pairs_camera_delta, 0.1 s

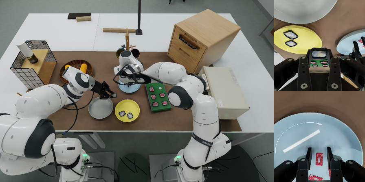R -82 -54 1240, -2 54 84, -86 -44 26, 32. L -181 26 1068, 63 40 66, -3 -84 53, 37. Camera 1037, 2 -53 -85

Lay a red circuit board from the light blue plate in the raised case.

R: position x=+3 y=+2 z=+1 rotation rx=-0.2 ry=+0.7 rz=+0.0 grip=-1 | L: position x=+0 y=+1 z=-2 rotation rx=+0.1 ry=-0.3 rz=+0.0 grip=-36
